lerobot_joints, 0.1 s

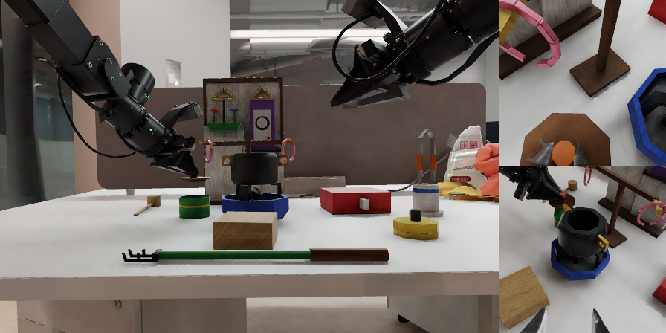R joints 11 83 51 4 -31 -16, 396 -132 192, 63 65 -42, 72 -69 0, 29. L joints -10 128 96 -7 23 20, 574 119 93, 61 -53 -59, -66 -75 0, 14. Camera -32 -14 118, 100 3 -3, 3 -100 -2
{"right_j1.pos": 11.4, "right_j2.pos": 83.1, "right_j3.pos": 51.2, "right_j4.pos": 4.5, "right_j5.pos": -31.1, "right_j6.pos": -16.4, "right_grip.pos": 33, "left_j1.pos": -9.6, "left_j2.pos": 127.8, "left_j3.pos": 96.3, "left_j4.pos": -7.1, "left_j5.pos": 22.7, "left_j6.pos": 20.1, "left_grip.pos": 16}

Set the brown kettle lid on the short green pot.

{"right_j1.pos": 11.4, "right_j2.pos": 83.1, "right_j3.pos": 51.2, "right_j4.pos": 4.5, "right_j5.pos": -31.1, "right_j6.pos": -16.4, "right_grip.pos": 32, "left_j1.pos": -9.3, "left_j2.pos": 129.5, "left_j3.pos": 97.3, "left_j4.pos": -6.0, "left_j5.pos": 23.3, "left_j6.pos": 20.5, "left_grip.pos": 0}
